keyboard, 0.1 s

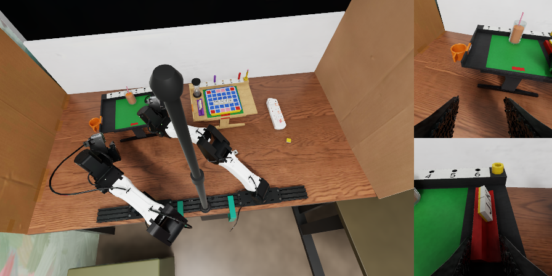R -277 854 645, -18 40 90, 98 0 19, 27. L -438 762 386, -31 41 86, 94 1 34, 45. Camera 1011, -2 88 48, 100 2 0

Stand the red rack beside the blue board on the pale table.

R> d4 r8 s2 k1 l1 x11
